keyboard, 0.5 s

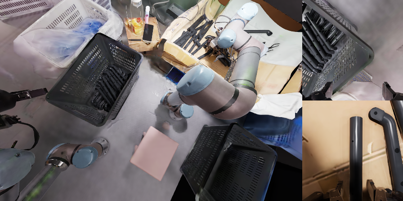R 535 591 518, 15 99 8, -52 0 86, 48. L -481 455 116, -12 87 47, -97 -1 -22, 87. Camera 868, 11 98 19, 99 -11 0

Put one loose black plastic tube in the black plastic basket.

R> f1 x48
